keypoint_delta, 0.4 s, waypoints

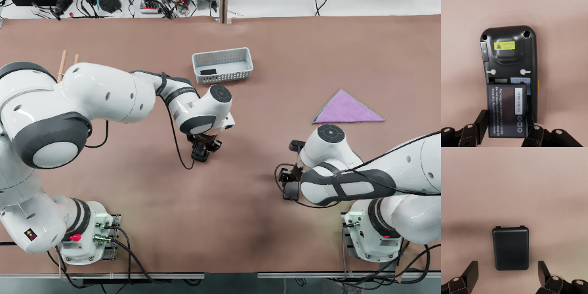R 277 982 213, -3 98 -20, 99 0 -15, 76. L -85 997 369, -23 96 -15, 91 16 -39, 50. Camera 1036, 0 94 35, 100 0 0

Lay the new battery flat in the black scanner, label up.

R500500500504500499495500501 L512500508462493516535505484
